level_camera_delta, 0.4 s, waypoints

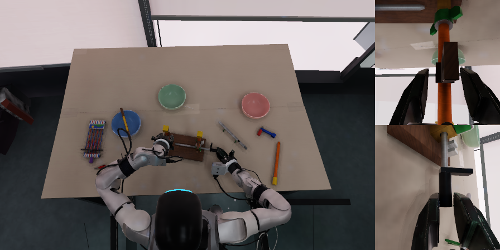R 136 1042 315, -48 42 77, 10 -85 52, 15. L -83 944 351, 13 70 70, -98 0 18, 36. Camera 1077, 0 92 39, 100 0 0

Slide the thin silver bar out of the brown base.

R511500497500500500485 L500500500500500500502
